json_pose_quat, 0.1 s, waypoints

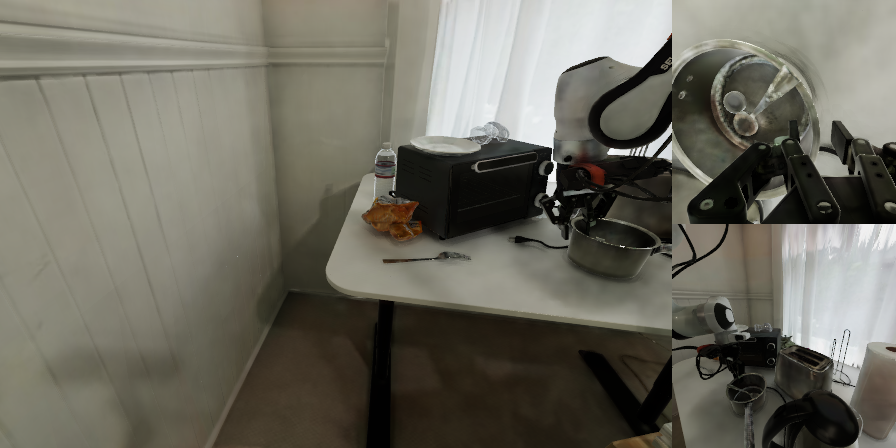R 446 37 73, -8 -23 -97, 33 91 -24, 35. Camera -93 667 416, 88 -15 -45, -17 -98 -1
{"arm": {"position": [0.446, 0.037, 0.073], "rotation": [0.022, -0.171, -0.978, 0.119], "gripper": 0.035}}

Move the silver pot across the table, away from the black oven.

{"arm": {"position": [0.443, 0.033, 0.068], "rotation": [0.024, -0.173, -0.977, 0.120], "gripper": 0.036}}
